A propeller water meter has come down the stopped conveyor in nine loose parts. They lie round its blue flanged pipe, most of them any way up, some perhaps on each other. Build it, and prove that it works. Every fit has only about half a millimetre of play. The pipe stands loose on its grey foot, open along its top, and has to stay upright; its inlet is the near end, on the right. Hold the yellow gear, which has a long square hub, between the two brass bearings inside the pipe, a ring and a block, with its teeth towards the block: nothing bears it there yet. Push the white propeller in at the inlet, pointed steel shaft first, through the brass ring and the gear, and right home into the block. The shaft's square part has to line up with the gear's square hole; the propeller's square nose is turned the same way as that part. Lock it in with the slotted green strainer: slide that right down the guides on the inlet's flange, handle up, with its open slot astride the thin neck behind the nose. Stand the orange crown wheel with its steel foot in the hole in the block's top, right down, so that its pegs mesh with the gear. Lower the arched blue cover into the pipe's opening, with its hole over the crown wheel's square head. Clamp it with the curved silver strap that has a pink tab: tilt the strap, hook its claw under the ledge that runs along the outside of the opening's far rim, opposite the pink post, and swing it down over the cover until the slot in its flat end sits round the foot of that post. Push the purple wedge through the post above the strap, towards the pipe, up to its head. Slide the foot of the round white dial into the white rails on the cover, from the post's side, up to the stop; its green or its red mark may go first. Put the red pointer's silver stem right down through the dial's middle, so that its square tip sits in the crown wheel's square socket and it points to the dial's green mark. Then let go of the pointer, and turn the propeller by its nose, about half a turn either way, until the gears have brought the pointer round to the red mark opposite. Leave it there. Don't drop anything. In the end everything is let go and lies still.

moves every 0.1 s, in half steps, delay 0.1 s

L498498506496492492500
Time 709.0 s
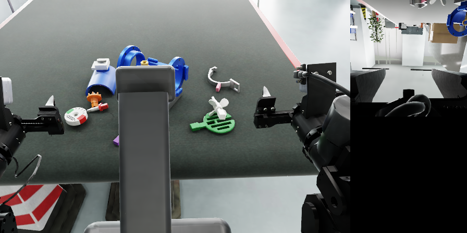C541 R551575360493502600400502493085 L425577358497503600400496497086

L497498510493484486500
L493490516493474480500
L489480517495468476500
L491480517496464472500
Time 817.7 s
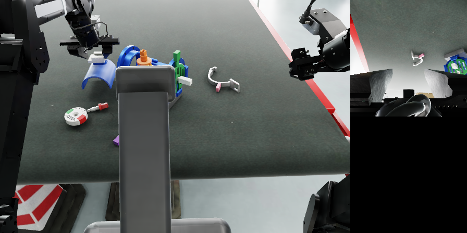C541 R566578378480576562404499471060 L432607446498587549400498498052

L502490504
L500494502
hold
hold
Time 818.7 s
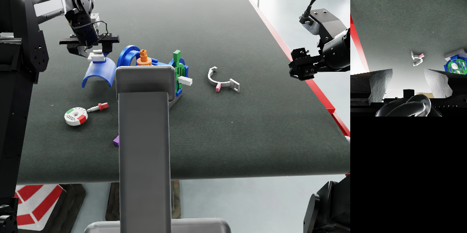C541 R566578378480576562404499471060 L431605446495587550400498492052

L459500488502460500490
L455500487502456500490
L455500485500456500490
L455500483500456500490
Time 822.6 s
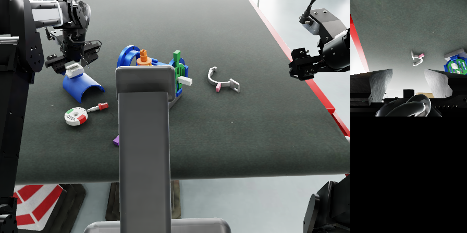C541 R566578378480576562404499471060 L412614438464586537427498432063

L518446495502508498500
L517426509504514500500
L506432528508526500500
L498444538508534500500
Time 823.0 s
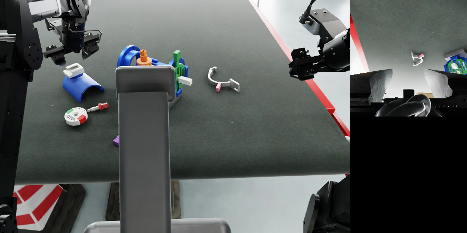C541 R566578378480576562404499471060 L415603440467585542422500438063

L494464536510540501500
L490476529510542501500
L493484522510544501500
L497478520514546501500
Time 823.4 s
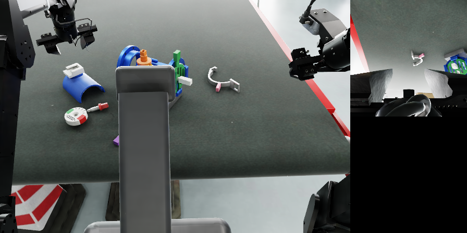C541 R566578378480576562404499471060 L413600445479583552409503458063

L499478516516546501500
L499480516516546501500
L499484514514546501500
L499484510516546501500
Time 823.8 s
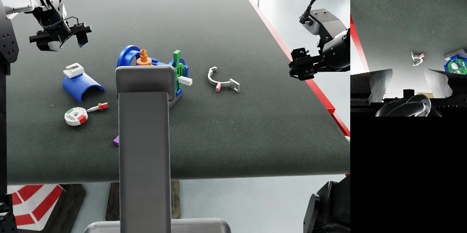C541 R566578378480576562404499471060 L411598447497578562401506488063

L500486506516546501500
L500486506516546501500
L500488504516546501500
L500490500516546499500
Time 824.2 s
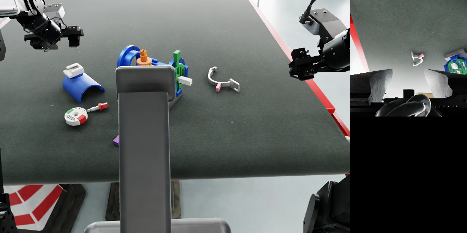C541 R566578378480576562404499471060 L410597448512574566401506511063

L502492498514546499500
L502498496514548501500
L505504490514548501500
L503506486514548499500
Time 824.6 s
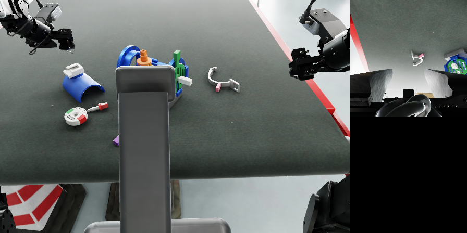C541 R566578378480576562404499471060 L409597447533568566409504541063

L503508482514546499500
L503512476512546499500
L506520466512542499500
L506524462510536499500
